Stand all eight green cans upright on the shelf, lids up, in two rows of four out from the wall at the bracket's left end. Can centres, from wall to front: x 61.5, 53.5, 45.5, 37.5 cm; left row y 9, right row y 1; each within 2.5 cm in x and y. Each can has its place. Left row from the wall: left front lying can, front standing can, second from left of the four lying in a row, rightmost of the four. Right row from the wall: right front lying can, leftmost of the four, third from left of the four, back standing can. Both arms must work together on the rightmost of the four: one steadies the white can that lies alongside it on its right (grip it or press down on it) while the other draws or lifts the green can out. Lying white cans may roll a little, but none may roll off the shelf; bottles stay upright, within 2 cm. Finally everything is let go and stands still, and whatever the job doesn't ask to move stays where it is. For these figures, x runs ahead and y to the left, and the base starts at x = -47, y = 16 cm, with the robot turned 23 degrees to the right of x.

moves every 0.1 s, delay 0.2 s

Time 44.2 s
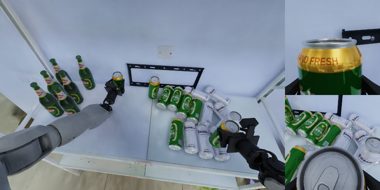C552 R589641312495550586600499507066e659598181 L464666408529476593596504471067e406621276 E508552

L498505499
L501511495
L501507496
Le502503496
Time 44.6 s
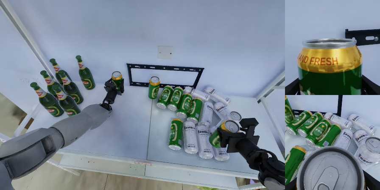C552 R589641312495550586600499507066e659598181 L463666410528475593596504472067e409624274 E508552

Le502503496
L499500498
L500501497
L500499498
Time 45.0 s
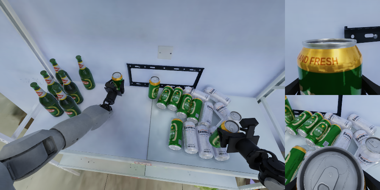C552 R589641312495550586600499507066e659598181 L464667409529475593596504471067e410625274 E508552

hold
hold
hold
L500499499500500500515
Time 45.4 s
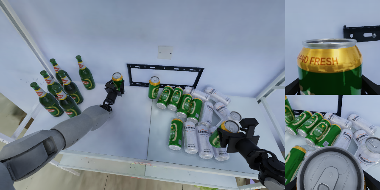C552 R589641312495550586600499507066e659598181 L464667409529475592596504471067e410625273 E508552

L500500499499500500515
L499499500499500500514
L499504500
L499505499
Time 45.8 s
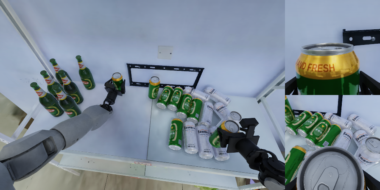C552 R589641312495550586600499507066e659598181 L464665409529473592596503471079e410625273 E508552

L499503499
hold
L495498486
L491494472
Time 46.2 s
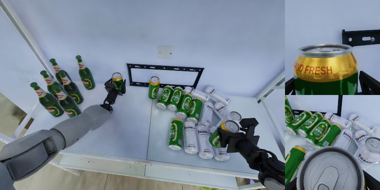C552 R589641312495550586600499507066e659598181 L465665409529473592596503471080e409625273 E508552

L489493462
L487498459498500502500e470498464
L501502462493501502500e475500465
L512505462488501501500e477498468
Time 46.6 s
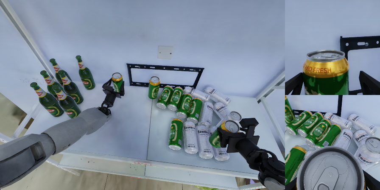C552 R589641312495550586600499507066e659598181 L462662400529473592596503471080e401623268 E508552

L527507461485503501500
L527507466485502501500
L526503471486502501500
L525500474486502501500
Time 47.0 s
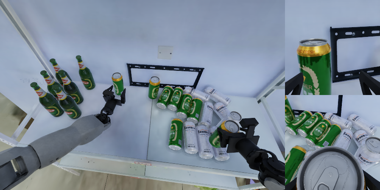C552 R589641312495550586600499507066e659598181 L468665387530489595595500470080e393623258 E508552

L525500475486502501500
L527501474486502501500
L529501475486502501500e499500494
L530502474485502502500e501503494
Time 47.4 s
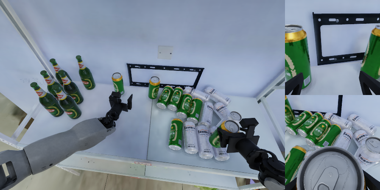C552 R589641312495550586600499507066e659598181 L478666377532508594595496468080e389620255 E508552

L530503474485501501500
L533503474486502500500
L534502476486502500500
L534501477486502501500
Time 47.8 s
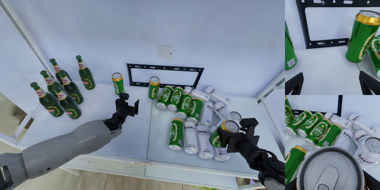C552 R589641312495550586600499507066e659598181 L488668368533528590594492468080e389621254 E508552

L535499479486502501500
L536497481486502500500
L537497481485502500500
L536498480485502500500e524516503
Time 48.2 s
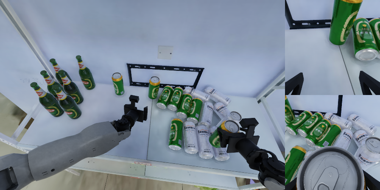C552 R589641312495550586600499507066e659598181 L500671358533548581594487469080e393624255 E508552

L536499480485503501500e527518502
L537500479485502500500
L537505474483502500500
L537502476483502500500
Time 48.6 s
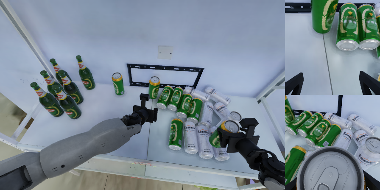C552 R589641312495550586600499507066e659598181 L512671352534564569594483470080e402630258 E508552

L536500478483503501500
L536497482483503501500
L534497484484502500500e535512508
L529499485486501500500e505471551
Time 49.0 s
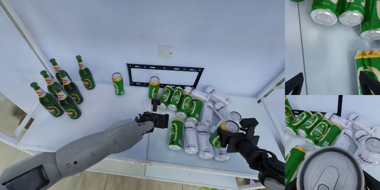C552 R589641312495550586600499507066e659598181 L526675341534580549593477473080e412635260 E508552

L524500486489501500500
L515499491490501502500e484435580
L507496501491499503500e488436576
L507496501490499503500e494441569
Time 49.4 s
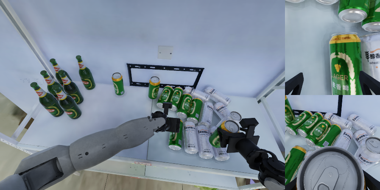C552 R589641312495550586600499507066e659598181 L538676332537586534592471472080e420634268 E508552

L508497498490499503500e498448558
L506498498491499503500e501457548
L504497501493499502500e503464538
L504495504495499502500e504472529
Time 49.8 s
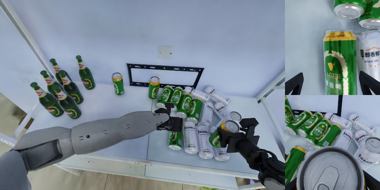C552 R589641312495550586600499507066e659598181 L541676330536589527592471474080e418624281 E508552

L505493505497499501500
L506493504498499500500
L504497500
L502500497e501493505
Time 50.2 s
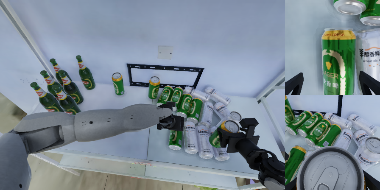C552 R589641312495550586600499507066e659598181 L542676331534592521593471477080e419615291 E508552

Le500493505
L500498501
L501494504
L500498501
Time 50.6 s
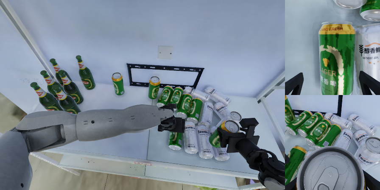C552 R589641312495550586600499507066e659598181 L542677329533592519593471477080e420615292 E508552

hold
hold
hold
L500498500
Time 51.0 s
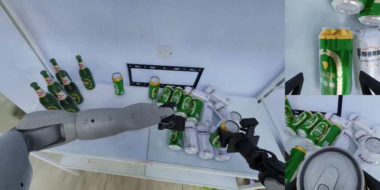C552 R589641312495550586600499507066e659598181 L543676330533592520593471478080e420615292 E508552

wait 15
L505509502
L510519505
L507516504
L509512501
L508513500e508496505
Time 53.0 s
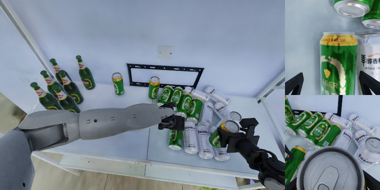C552 R589641312495550586600499507066e659598181 L544680332533592520593471478080e422615292 E508552

L504510501e505493507
L502506502
L502501507
Re497503498 L503504506
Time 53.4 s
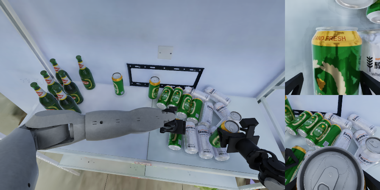C552 R589641312495550586600499507066e659598181 L546687330534592518593471478080e425616293 E508552

Re497503498 L503507503
L503507502
L503507501e504495504
L502505501e503494505
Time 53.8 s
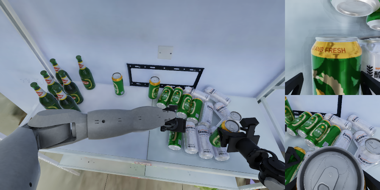C552 R589641312495550586600499507066e658599180 L547688333534592519593471478080e426616294 E508552

L501505502
L502502506
L502502505
L501500502
